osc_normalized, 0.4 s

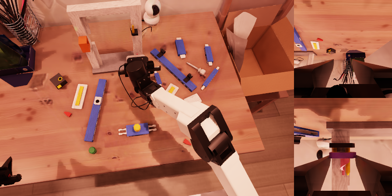R 627 -44 68, 91 -3 -42, 3 100 0, 46. L 269 404 170, 76 1 -65, 0 100 1, 39. Camera 152 -4 752, 40 -7 -91, -16 -99 0

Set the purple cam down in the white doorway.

[0.000, 0.000, -0.006, 0.000, 0.000, 0.000, 1.00, 0.000, 0.000, 0.000, 0.000, 0.000, 0.000, 0.13]
